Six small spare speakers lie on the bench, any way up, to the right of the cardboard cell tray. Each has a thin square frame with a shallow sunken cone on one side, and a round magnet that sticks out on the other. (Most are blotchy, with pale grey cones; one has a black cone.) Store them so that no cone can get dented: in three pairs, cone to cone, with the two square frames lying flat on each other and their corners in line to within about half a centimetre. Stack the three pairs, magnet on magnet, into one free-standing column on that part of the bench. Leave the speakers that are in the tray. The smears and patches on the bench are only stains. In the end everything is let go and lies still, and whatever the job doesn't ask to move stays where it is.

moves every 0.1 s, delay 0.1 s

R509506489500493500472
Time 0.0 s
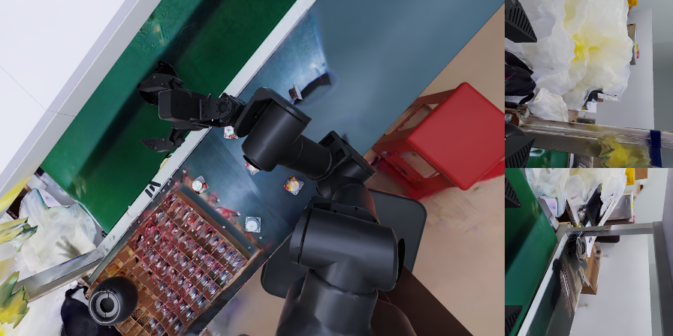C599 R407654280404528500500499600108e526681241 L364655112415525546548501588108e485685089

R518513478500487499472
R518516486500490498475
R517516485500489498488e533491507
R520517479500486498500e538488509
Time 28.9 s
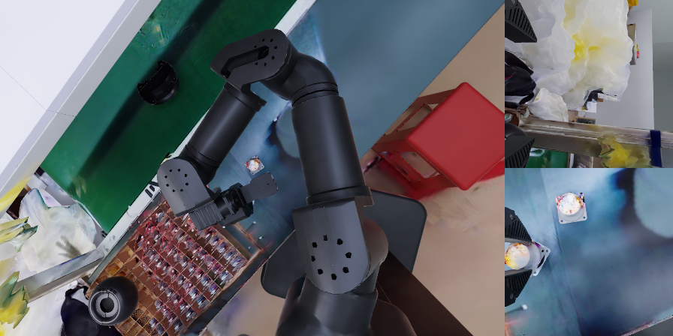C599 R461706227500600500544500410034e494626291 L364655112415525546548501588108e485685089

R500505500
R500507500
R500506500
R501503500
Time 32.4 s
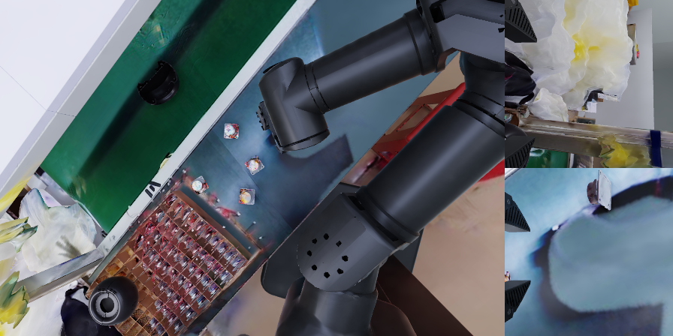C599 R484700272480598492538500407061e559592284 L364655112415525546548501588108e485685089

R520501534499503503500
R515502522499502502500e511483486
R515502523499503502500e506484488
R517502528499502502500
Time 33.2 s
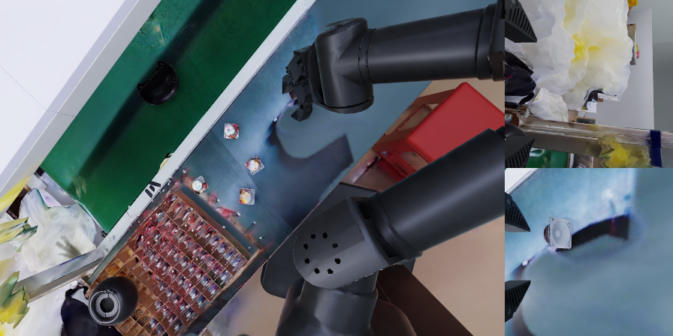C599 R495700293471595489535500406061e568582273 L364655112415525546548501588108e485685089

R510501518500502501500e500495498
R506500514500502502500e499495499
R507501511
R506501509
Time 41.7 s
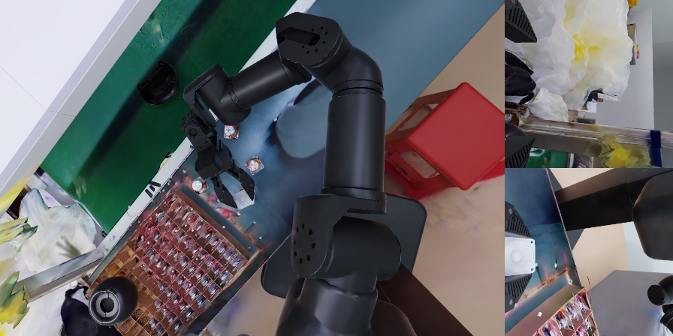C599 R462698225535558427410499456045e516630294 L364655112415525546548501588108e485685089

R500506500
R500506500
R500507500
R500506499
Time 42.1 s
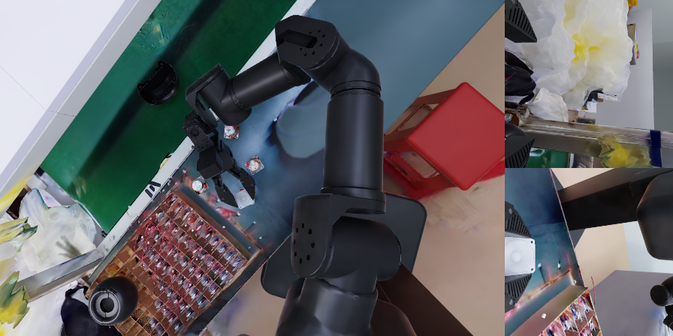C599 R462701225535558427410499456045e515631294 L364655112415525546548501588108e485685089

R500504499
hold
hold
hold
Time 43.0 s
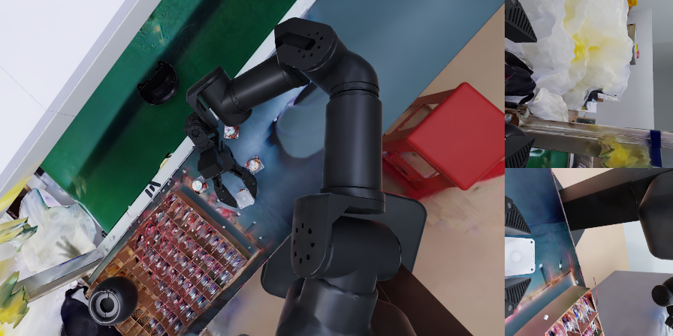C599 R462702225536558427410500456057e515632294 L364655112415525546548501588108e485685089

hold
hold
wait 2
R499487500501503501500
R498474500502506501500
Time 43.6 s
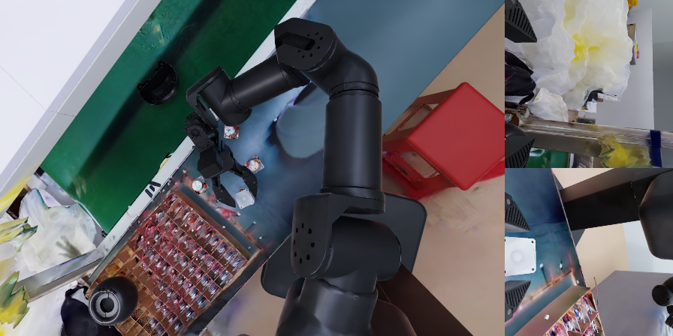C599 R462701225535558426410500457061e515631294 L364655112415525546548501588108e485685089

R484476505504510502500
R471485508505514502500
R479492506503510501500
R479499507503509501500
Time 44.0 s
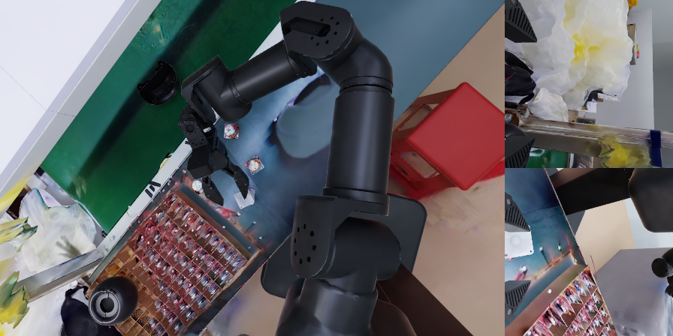C599 R455694227523562425404500471061e519624296 L364655112415525546548501588108e485685089

R471506508504512501500
R476505507504510502500
R476507507504510501500
R471511509505513501500
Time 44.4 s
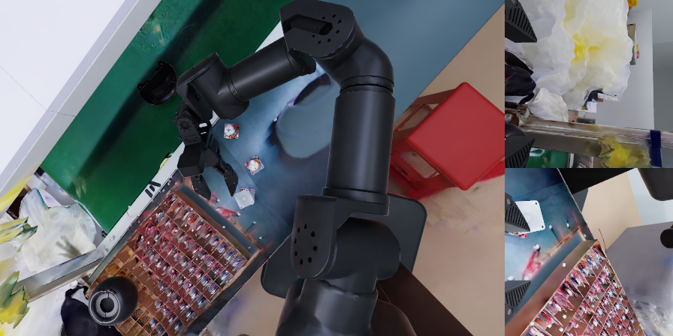C599 R445696229511566426401500486061e518623296 L364655112415525546548501588108e485685089

R477508506503510501500
R479507506503509500500
R475508507504510500500
R476507506504510500500
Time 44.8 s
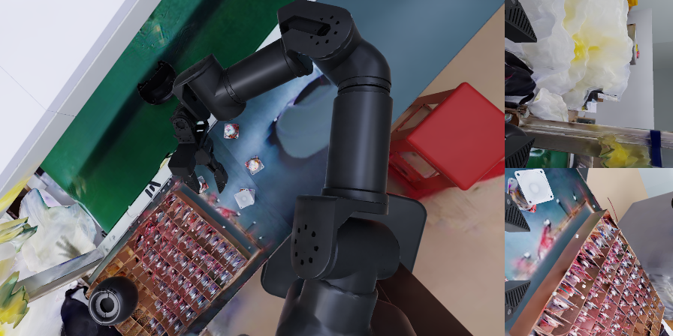C599 R434700233498570429400500503061e517624296 L364655112415525546548501588108e485685089

R486504503502506500500
R490502502501504500500
R488502503501505500500
R487502503502505501500
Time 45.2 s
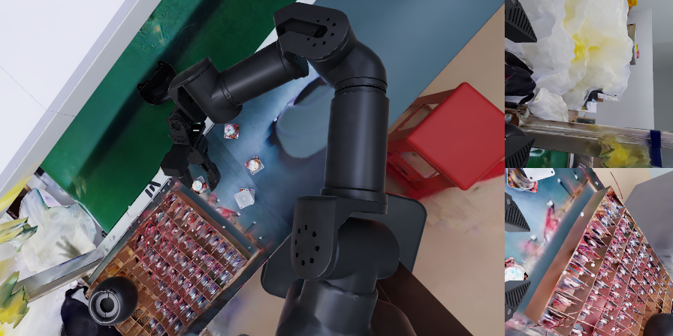C599 R430702234493572431401501511061e516625296 L364655112415525546548501588108e485685089

R489501503502504501500
R492501501501503500500
R492501501501503500500e500506498
R492501501501503500500
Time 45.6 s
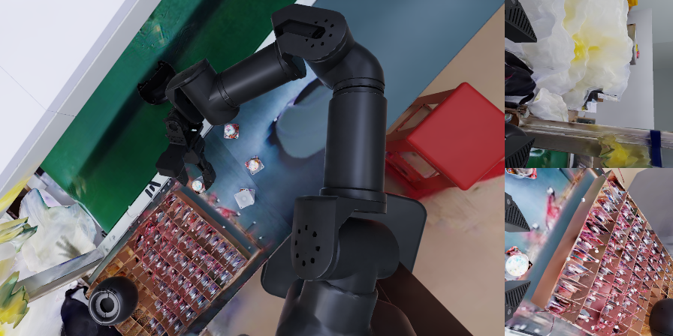C599 R425703236489574433401500517061e515626295 L364655112415525546548501588108e485685089

R494502501501503500500
R495502501
R498500500
hold
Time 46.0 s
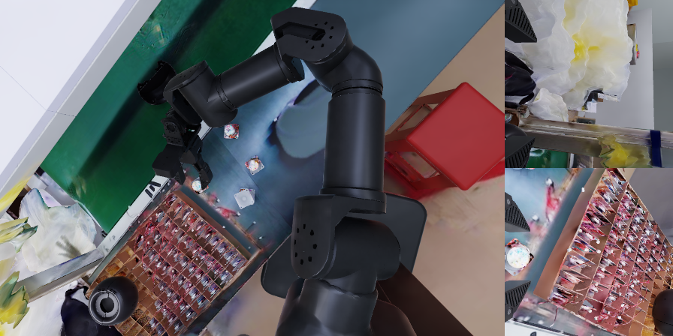C599 R423704236487574434402500520061e515628295 L364655112415525546548501588108e485685089

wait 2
R498507498500501500500
R498512496500502500500
R500515495
R501513496
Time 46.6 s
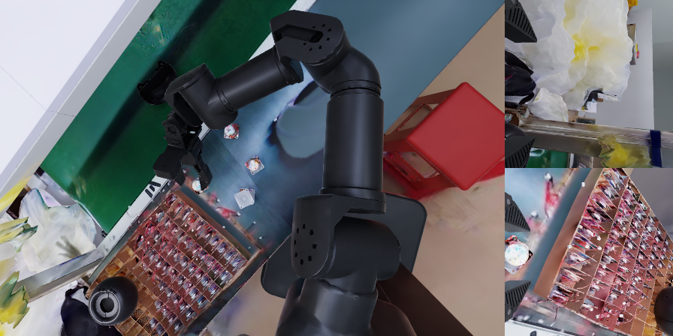C599 R422707235485574435402500521061e514629294 L364655112415525546548501588108e485685089

R500508497
R500507498
R500508498
R501509497
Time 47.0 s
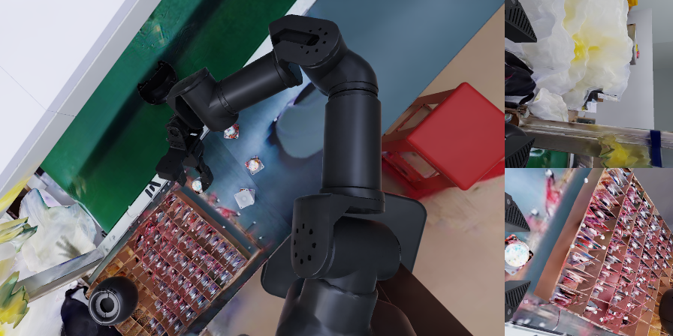C599 R422709234485574435402500522061e513631294 L364655112415525546548501588108e485685089

R501508497
R500508497
R500506498
R501503499
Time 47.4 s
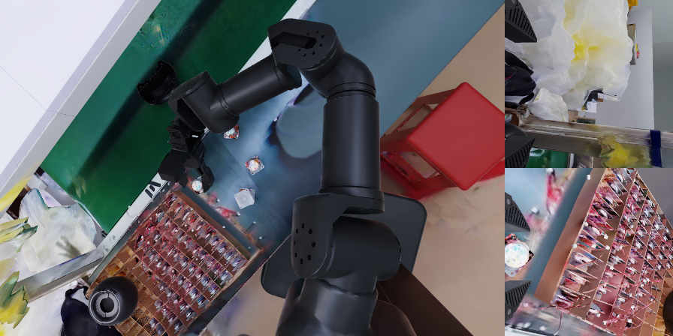C599 R422712233485574435402500521061e513632293 L364655112415525546548501588108e485685089

hold
hold
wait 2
R500501500500501500460
R500501501500501500460
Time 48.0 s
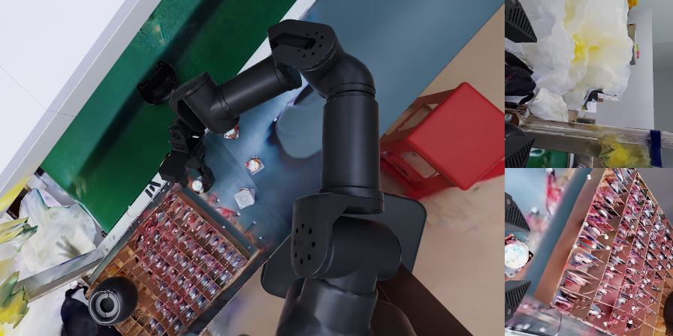C599 R422712233485574435402500522057e513632293 L364655112415525546548501588108e485685089

R501501500500500500460
R501500500500500500466
R501500500500500500467
R501500500500500499467
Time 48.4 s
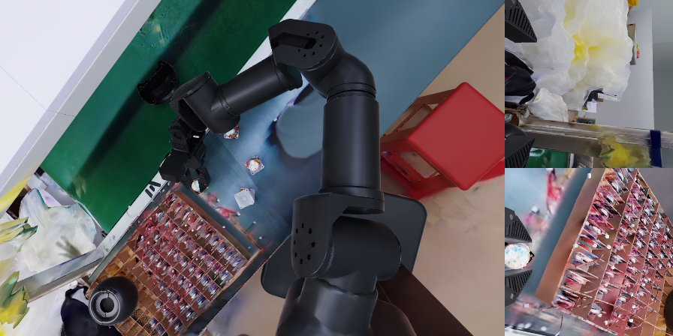C599 R422712233485574435403500522034e513632293 L364655112415525546548501588108e485685089

R501500499500500499467
R503486499
R505473499500501500490
R515470500
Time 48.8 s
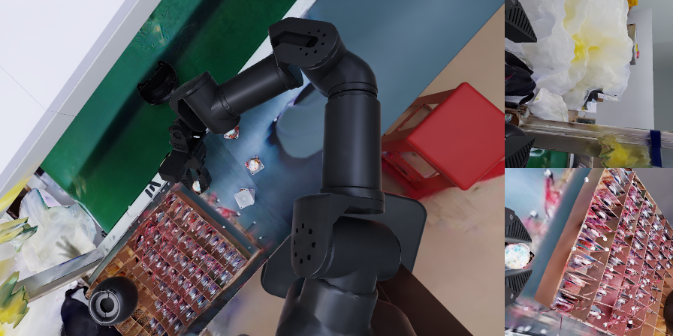C599 R423709233485574435403501523034e514630294 L364655112415525546548501588108e485685089

R526477500500502501490
R532482500
R539478500501502500490
R545473499501503500490
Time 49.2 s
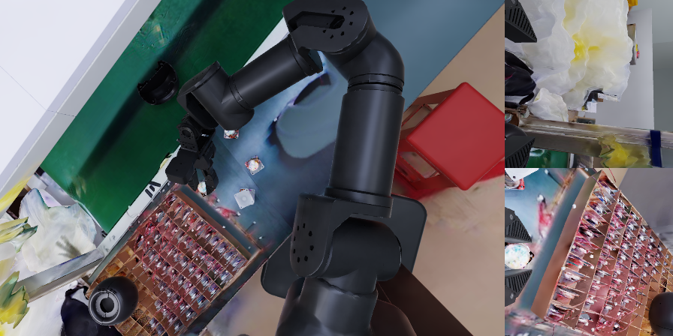C599 R433699233482574435403500526034e523617296 L364655112415525546548501588108e485685089

R544477499
R538482499500501499490
R532485499500502499490
R522491500
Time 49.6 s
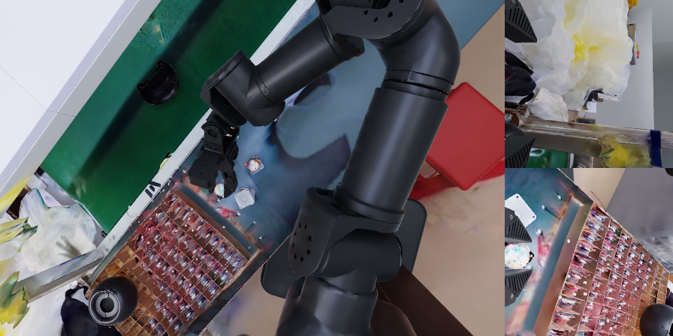C599 R448690232480574436404499529034e534598295 L364655112415525546548501588108e485685089

R518496500
R518498499499501500490
R518499500e505480493
R515500499e503483494
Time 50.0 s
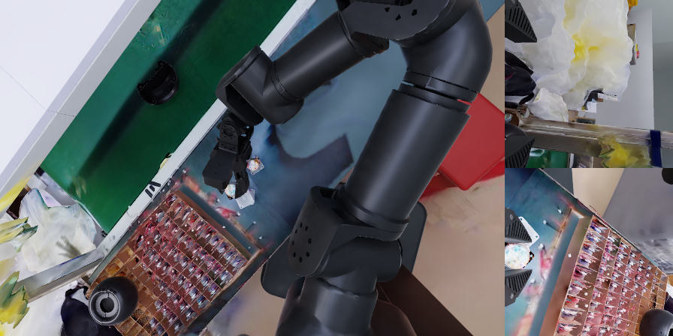C599 R455688232479574436405499531034e538589292 L364655112415525546548501588108e485685089

R513500499
R510499499
R509500500500501500490
R508500499
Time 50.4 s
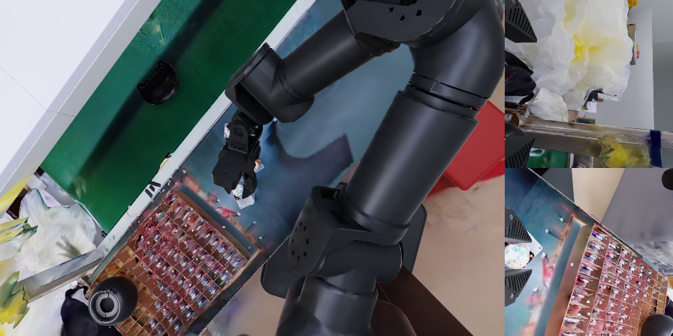C599 R460688232479574436405500531034e539584290 L364655112415525546548501588108e485685089

R509500498
R508499499
R505499499
R502500499
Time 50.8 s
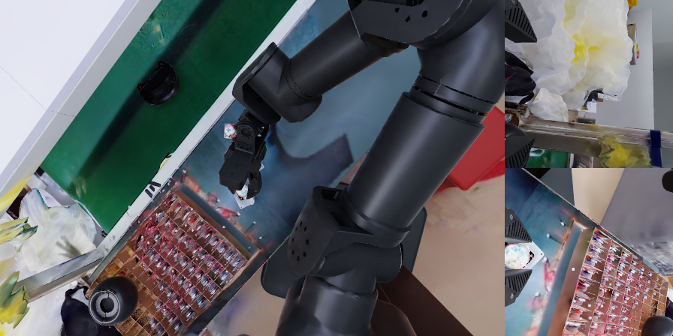C599 R463688232479574436405500532034e540582289 L364655112415525546548501588108e485685089

hold
hold
R498504492
R496507486
R496506483
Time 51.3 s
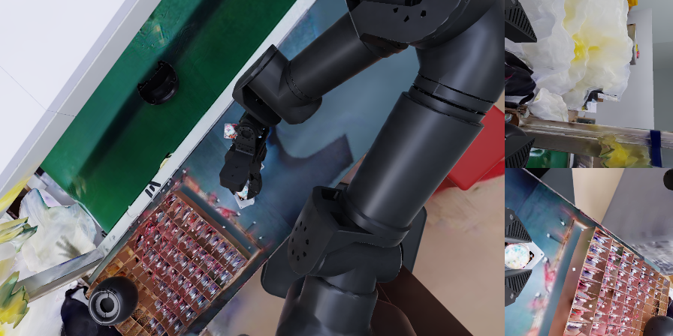C599 R462689231478574437405500532034e540583290 L364655112415525546548501588108e485685089

R497503489
R498504492
R498506494
R499506494
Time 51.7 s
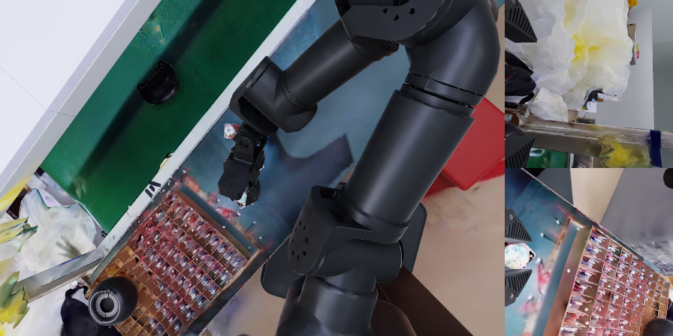C599 R461691227478574436405500532034e538586291 L364655112415525546548501588108e485685089

R499505495
R499506496
R499507497
R499506499
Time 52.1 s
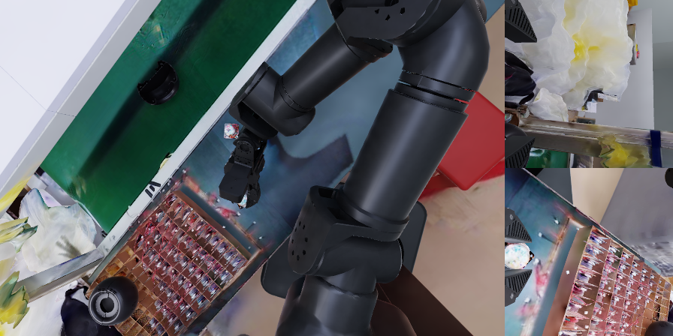C599 R461694225479574436405500531034e537589292 L364655112415525546548501588108e485685089

R500503500
hold
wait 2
R500501500501500500529
R500501500501500500529
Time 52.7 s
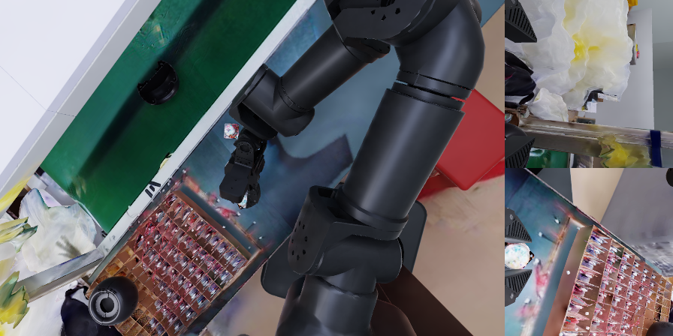C599 R461695225479574436405500532034e536590293 L364655112415525546548501588108e485685089

R500499499500500500526
R500499500500500500511
hold
hold
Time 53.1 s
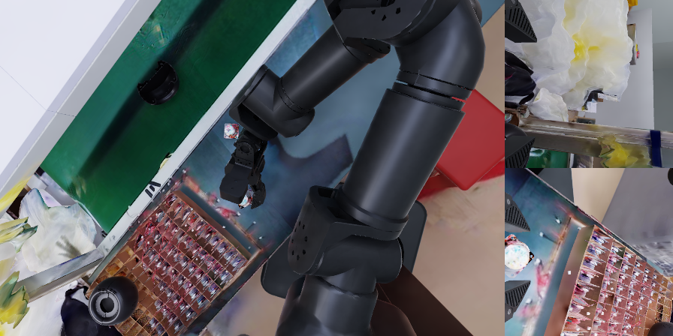C599 R461695225479574437405500532061e537589293 L364655112415525546548501588108e485685089

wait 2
R499489500498503501500
R500478501496505501500
R503486512493509503500
R506498521491513504500
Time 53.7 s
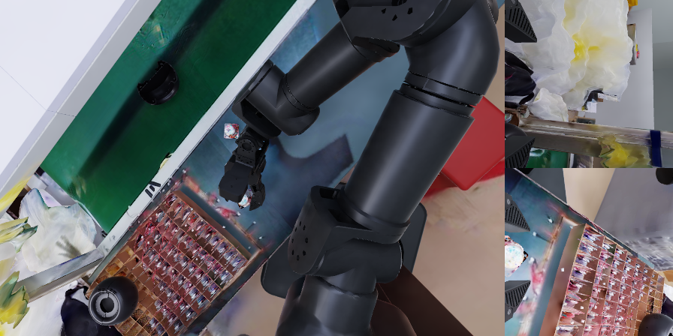C599 R460688225472569433407499538061e539586291 L364655112415525546548501588108e485685089

R509511527491515503500
R510514526491515503500
R510516524491515504500
R510517523491514504500
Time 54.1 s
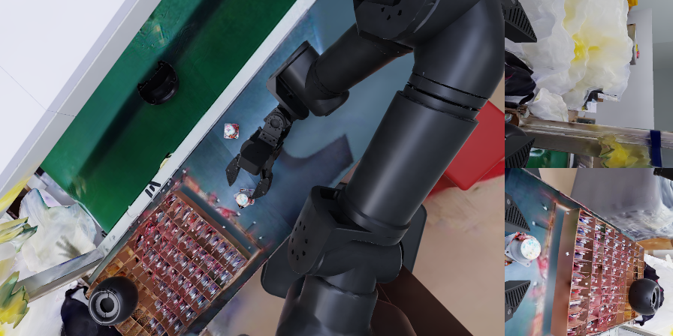C599 R462691234455559433416498555061e541587291 L364655112415525546548501588108e485685089

R511518522491514505500
R510518522491514506500
R509514512495508502500
R507513510496506502500
